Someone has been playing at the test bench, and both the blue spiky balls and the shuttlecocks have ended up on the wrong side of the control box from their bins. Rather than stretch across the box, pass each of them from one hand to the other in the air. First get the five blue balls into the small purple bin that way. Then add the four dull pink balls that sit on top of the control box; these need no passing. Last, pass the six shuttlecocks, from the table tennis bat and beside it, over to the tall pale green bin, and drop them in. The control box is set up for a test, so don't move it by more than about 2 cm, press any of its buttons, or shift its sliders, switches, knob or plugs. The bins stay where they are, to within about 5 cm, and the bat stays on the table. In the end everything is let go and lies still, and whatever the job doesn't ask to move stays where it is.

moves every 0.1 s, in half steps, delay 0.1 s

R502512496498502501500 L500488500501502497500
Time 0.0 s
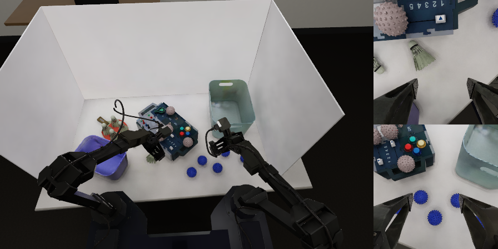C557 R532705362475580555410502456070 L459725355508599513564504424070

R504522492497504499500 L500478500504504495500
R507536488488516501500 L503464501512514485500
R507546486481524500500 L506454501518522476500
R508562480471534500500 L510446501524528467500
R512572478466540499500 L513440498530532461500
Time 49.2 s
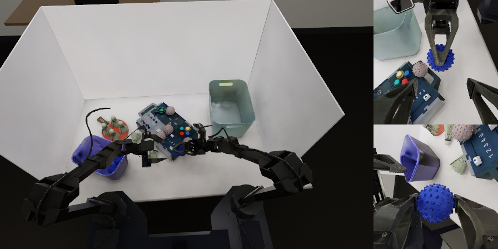C557 R484714353415552512447419475054 L474706350584550520506530405070

R489502498 L506500498
R491496497 L507502496
R491494497 L507500496
R492496496 L505500497
R493496497
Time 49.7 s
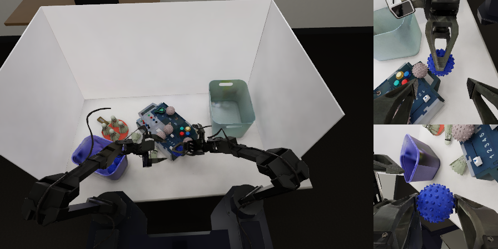C557 R483714353415551512447419475054 L475706350584550520506529405070

R493496497
R494496499
hold
hold
hold
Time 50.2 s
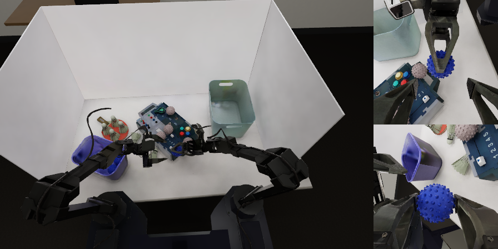C557 R483714353414550511449418474054 L475706350585550520505529404070

hold
L508504502
L515508504
L534518508
L549528513
L554530512
L549528513
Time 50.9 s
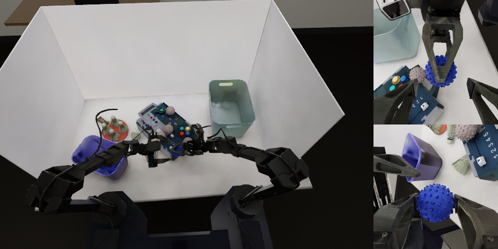C557 R483714353414550511449418474054 L483710351585550519505528404070

L537520512
L525512510
L513504506
L505500504
hold
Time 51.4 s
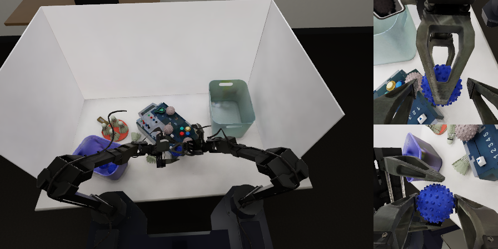C557 R483714353414550511449418474054 L488714352584550519505528404070

hold
L501498502502500499466
L503498501502500499466
L501498502500500500479
L502498499500500500489
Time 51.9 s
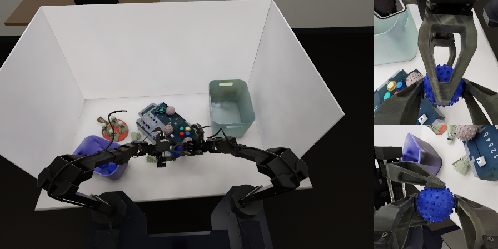C557 R483714353414550511449418474054 L488714353584550520506528404048

R502500499500500500517 L502500499500500500489
R503498501500500500517 L502498499500500500489
R503498501500500500513
hold
R514492500 L488498501
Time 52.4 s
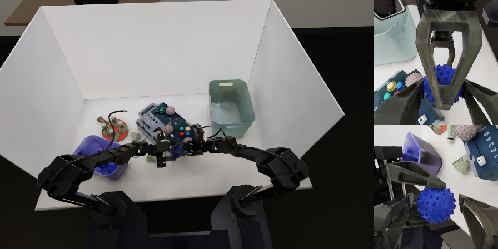C557 R483714353414551510449418474069 L488714353584550520506528404048

R523486499 L476500499
R554478495505500497500 L442502500
R582478489509498492500 L411508499497496502490
R595490488522490478500 L383512501489480512490
R594504486536484467500 L371516501480466520490
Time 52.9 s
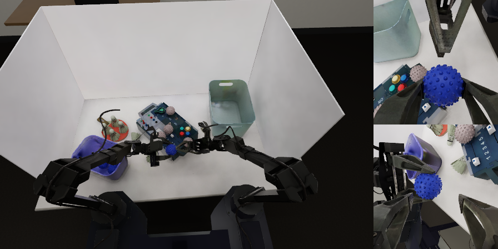C557 R494708352416553512446423466069 L476713354583551522509527404048

R591518485543480460500 L371520501475458528490
R592526487545478459500 L372524503476454533490
R592530487545478459500 L376524505475452535490
R590532488545480459500 L377524507475452535490
R589534489543480460500 L377522510475452535490
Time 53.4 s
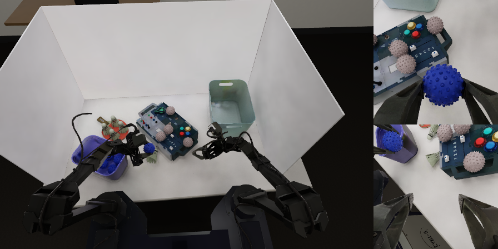C557 R513710350431569522438460432069 L449716355559573536539513409048

R589538489543482460500 L376518515475452535490
R580538490536484464500 L375514518475452535490
R571536491531488470500 L375512518477454534490
R556530494518494481500 L374514516475454535490
R546528494507500488500 L374516516475452535490
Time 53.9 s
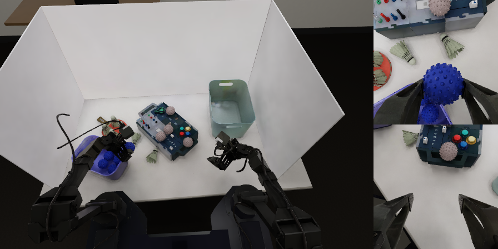C557 R528715350445575536444499417069 L423719358524591535568510427048

R526522492 L374514516475452535490
R512518492 L374512516475454535490
R503514493 L374512516474454537490
R503514493 L374510516475454535490
R503512493 L382508513478462529490
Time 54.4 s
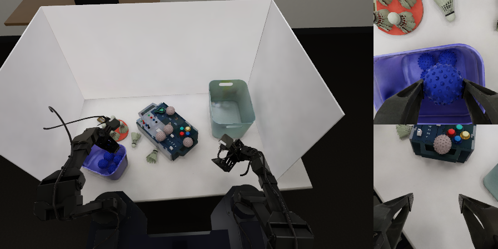C557 R532716350447576538444502417069 L398721361490598518588517455048

R503512493 L389506513484470523490
R502510496 L415504509491482515490
R501508497 L438502505496492508490
R502504499 L466500503
L479500502
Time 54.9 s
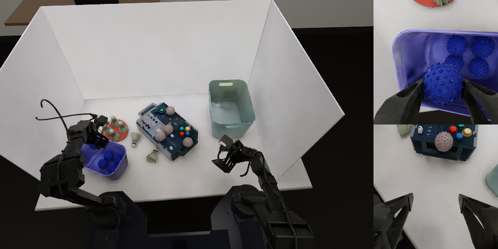C557 R532717349447577537443501417069 L382723363479597508591523465048

L488500501
L489498502
L488498501
L488498501
L491498501
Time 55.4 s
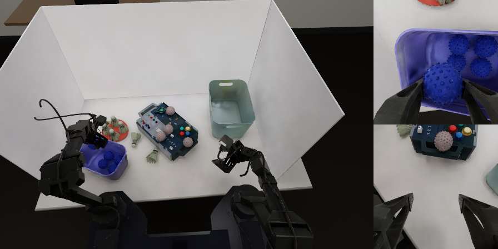C557 R532717349447577537443500418069 L381723363479597508591523465048

L496500501
hold
hold
hold
L497510502
L496520505
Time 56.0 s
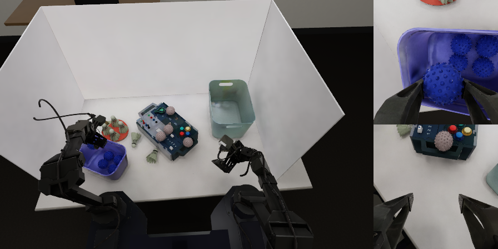C557 R532717349448577537443500418069 L381723364478597508591523465048

L490552507
L484576508
L480602506
L478620500
L481608496
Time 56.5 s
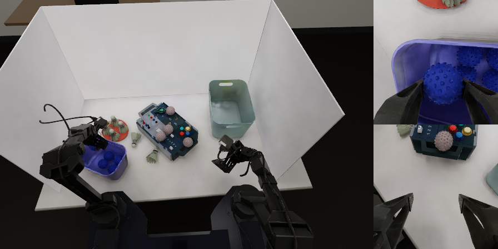C557 R532718349448577537443500418069 L376739368477597509590524465048

L486588493
L492562491
L498546489
L502528489497498499516
L504518488497498499516
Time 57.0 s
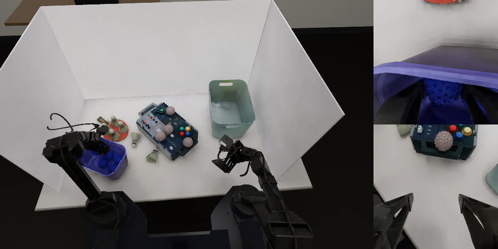C557 R532718349448577537443500418069 L373752369477597509590524465051

L504508488500498500512
L504506488
L509494485
L511484483
L518454481
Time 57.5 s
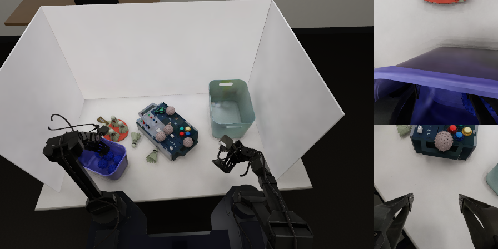C557 R532718349448577537443500418069 L373752369477597510591525466063

L526428481
L546402482
L565388486
L594396498496502493508
L614406509496504491508
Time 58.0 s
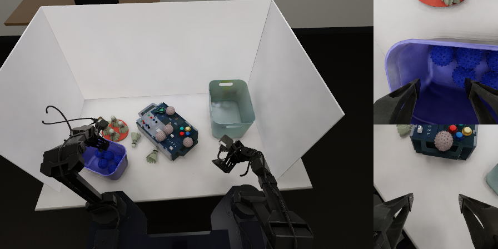C557 R532718349448577537443500418069 L382731367478597508591524466066

L631430521495504489500
L641450529495504489500
L646472533494506487500
L649486536494506487500
L649496536494504487500
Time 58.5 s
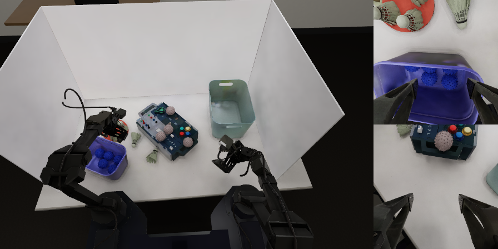C557 R532718349448577537443500418069 L412721374486599505591515462070

L647498537495504489500
L646500535494506487500
L649502536494506487500
L646508535494504487500
L645512534495504489500
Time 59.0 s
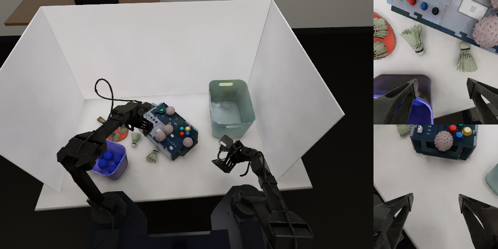C557 R532718349448577537443500418069 L443722383495600501591505459070

L620524526496504491500
L597532520497504492500
L560532511
L531526503
L513514498
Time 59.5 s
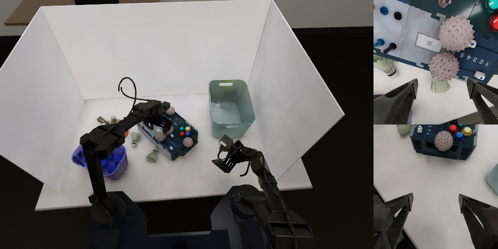C557 R532718349448577537443500418069 L460730387499600499590500457070

L509502499
L507496496
L508496494
L508494494
L507494496
L507494496
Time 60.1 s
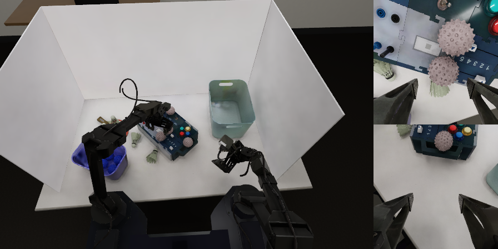C557 R532718349448577537443500418069 L461730388500600499591500458070

L504496495
L501496497
L501496497
L499496498
hold
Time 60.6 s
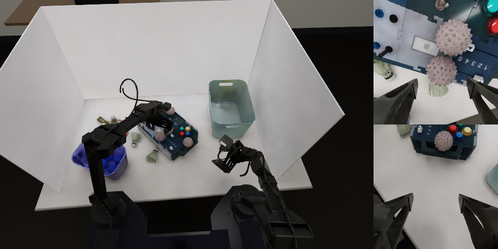C557 R532718349448577536443500418069 L462730387500600499590500457070

hold
hold
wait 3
L499508496
L498518494
L497536492
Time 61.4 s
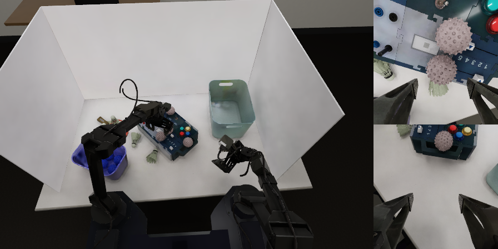C557 R532718349448577536443500418069 L461731387500600499590500457070

L497552492
L498558494
L498556497
L498548497
L501542497
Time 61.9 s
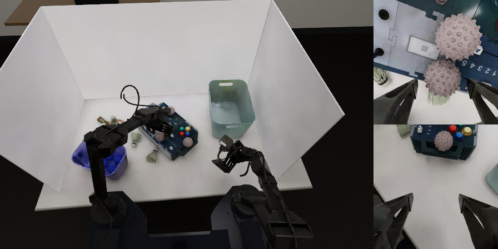C557 R532718349448577536443500418069 L461739386500600501590500457070

L498530497
L498520497
L498514497
L498514497
L498516497498500501462
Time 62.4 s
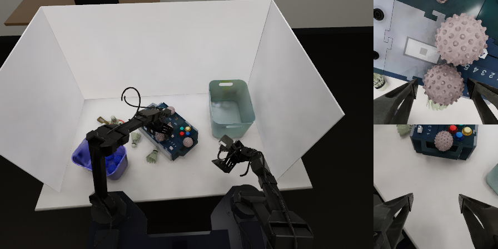C557 R532718349448577536443500418069 L461741386500600501590500457070

L498518497498500501462
L499512498498500501476
L498512497498500501489
L498510497498500501489
L498512497498500501489
L498500497
L498488497
L487458494
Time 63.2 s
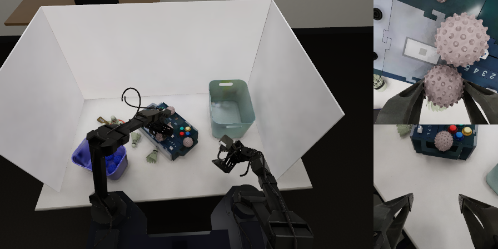C557 R532718349448577536443500418070 L461742386500600500590500457044

L476430492
L438420479502498503490
L397424467504496507490
L367442458505494511490
L358456452505494511490
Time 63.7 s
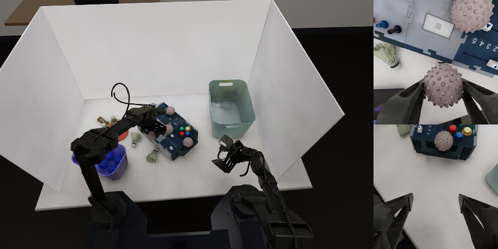C557 R532718349448577536443500418070 L447727380497600501591503458044

L356468449503496512490
L355474447504496514490
L355480447504496514490
L355482447503494512490
L355484447503494512490
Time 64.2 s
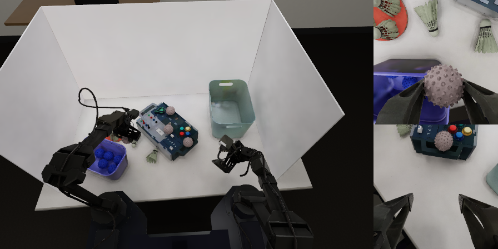C557 R532718349448577536443500418070 L416720368488599506591513461044

L354486446503494512490
L357490446503494512490
L358496445503494512490
L378508454501494509490
L397520460500494507490
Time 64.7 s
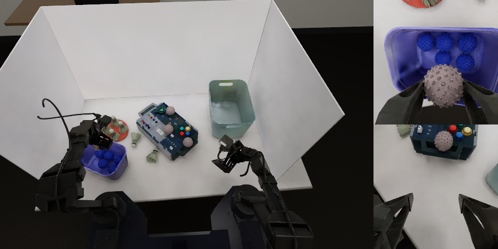C557 R532718349448577536443500418070 L385717357479597509591523465044

L439532476
L467538486
L488528493
L494520494
L495514496
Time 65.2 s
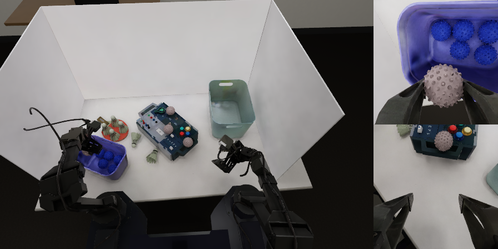C557 R532718349448577536443500418070 L378721355477597510591525466044

L495512496
L495510496
L495510496
L496508498
L497504499
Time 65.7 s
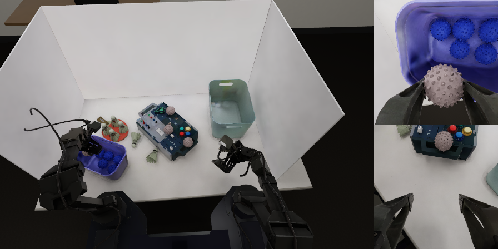C557 R532718349448577536443500418070 L377722354478597509591524466044

hold
hold
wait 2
L497510499
L497520495
L490548492
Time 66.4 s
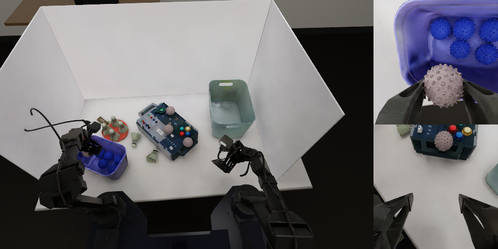C557 R532718349448577536443500418070 L377724354478597509591524466044

L486572490
L481592496
L477604501
L481592503
L485574503
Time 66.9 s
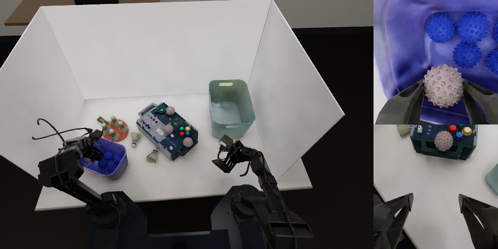C557 R532718349448577536443500418070 L373743354478597508591524466044

L489552502
L493536500
L497522499500500500520
L499512498500500500520
L500504500500498500514
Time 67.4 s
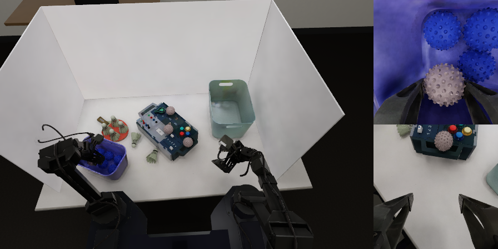C557 R532718349448577536443500418070 L371751354478597508590524465060

hold
L505488497
L507476496
L514444496
L521418496
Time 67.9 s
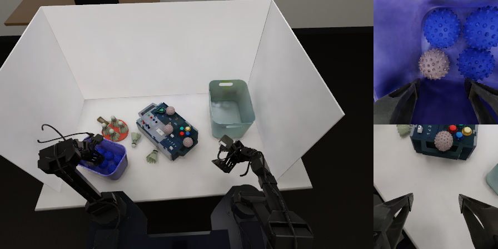C557 R532718349448577536443500418070 L371747353478597508591524466063

L547394502
L570382511502500499500
L598392536504492495508
L616410548503484493508
L632438561502480492505
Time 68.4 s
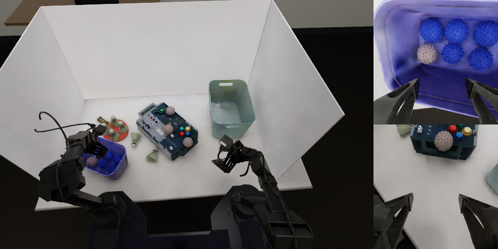C557 R532718349448577536443500418070 L387726356479598505594521472069

L636458568502480492500
L638476571502480489500
L641486575502478489500
L641490575501478490500
L642490576501478490500
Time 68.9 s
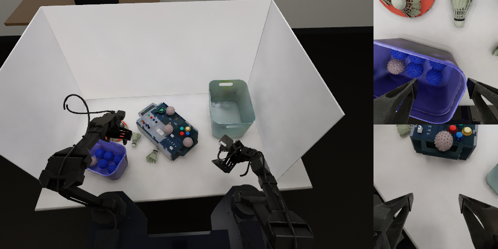C557 R532718349448577536443500418070 L416722370486599502598514490070

L642490576502478489500
L643490575502478489500
L642490574502478489500
L644490573503478486500
L643494571504478488500
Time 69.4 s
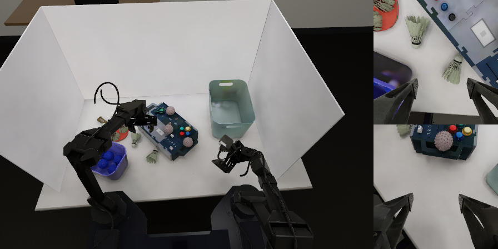C557 R532718349448577536443500418070 L446723386493600499599507510070

L643498571504478488500
L623510560503484491500
L604518549503490491500
L565518529504496495500
L534514516
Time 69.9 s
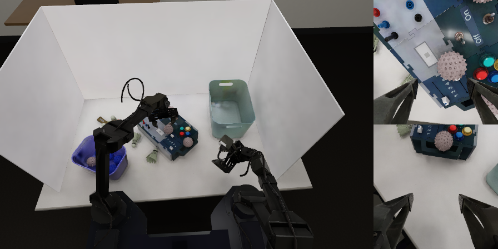C557 R532718349448577536443500418070 L469730397498600497598502522070

L517498508
L514486507505500497500
L512480504
L512480507
L512480507
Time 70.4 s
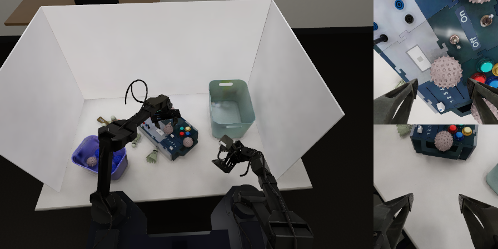C557 R532718349448577536443500418070 L470732398498600497598502522070

L512478504
L508482502
L508484502
L505484504
L502486503
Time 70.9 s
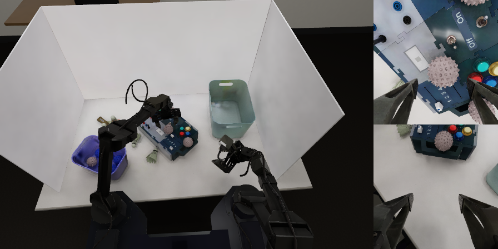C557 R532718349448577536443500418070 L471731398499600498598501522070

L501492502
hold
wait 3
L500508500
L499520498
L501540497
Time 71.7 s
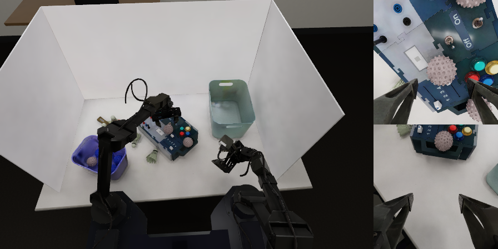C557 R532718349448577536443500418070 L471730399500600500598500522070

L498560494
L496568491
L496568491
L495558489
L495552489
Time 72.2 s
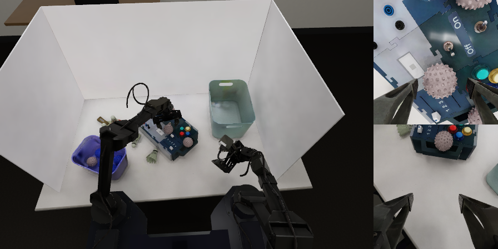C557 R532718349448577536443500418070 L472738400501600502598499522070

L495540489
L495532489
L495526489
L495524489
L495524489495500503462
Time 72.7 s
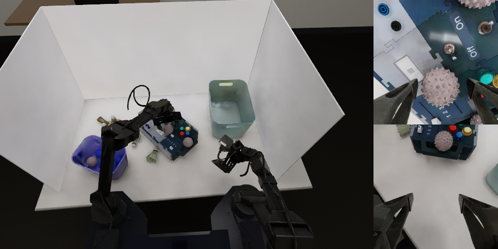C557 R532718349448577536443500418070 L472740400501600501598499522070

L495528489495500503462
L496522491497500502476
L497518492497500502488
L496516493497500502488
L496516493497500502488
L497506492
L497494492
L487466487
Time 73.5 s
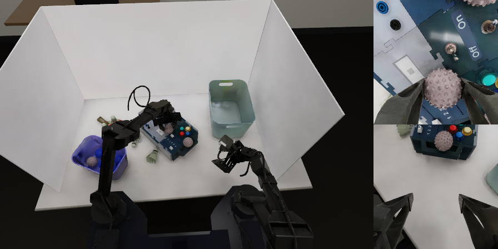C557 R532718349448577536443500418070 L472741399500600501598500522045

L476436482
L441420469500510500490
L409420453502518499490
L376438443502522499490
L364452439502522499490
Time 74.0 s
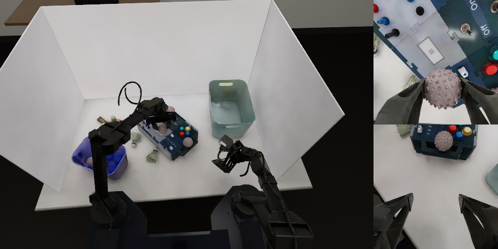C557 R532718349448577536443500418070 L459728390500600499599501511045

L363466435500524500490
L364472432500526500490
L366478428500526500490
L366480428500524500490
L366484428500526500490
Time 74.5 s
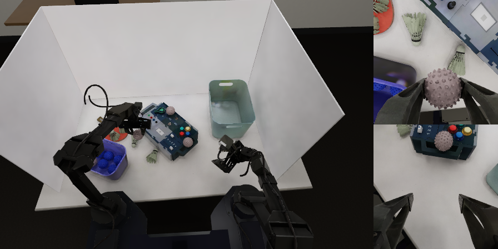C557 R532718349448577536443500418070 L430720375500600500599500488045

L367486425498526501490
L369492426497524499490
L369496426497524499490
L388512435497516499490
L408522444497510499490
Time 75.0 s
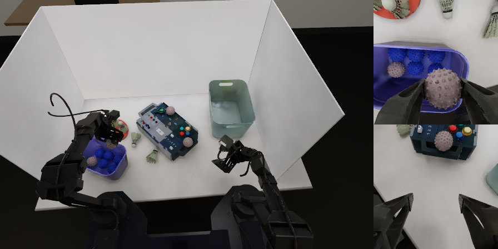C557 R532718349448577536443500418070 L401717361500600501594501467045

L446532466497506499490
L473536482
L490528492
L496520493
L496516493
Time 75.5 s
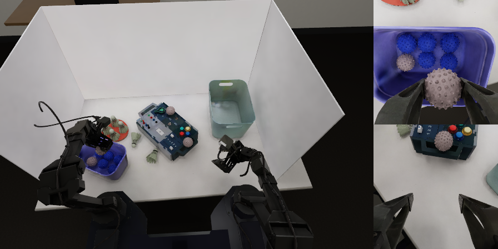C557 R532718349448577536443500418070 L395720357499600502593502464045

L497514492495498496490
L496514493495498496490
L497510495
L501506497
hold
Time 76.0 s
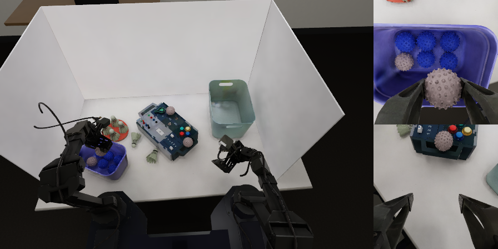C557 R532718349448577536443500418070 L394722356500600500594500465045

hold
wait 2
L500510500
L500520500
L499548503
L499572503
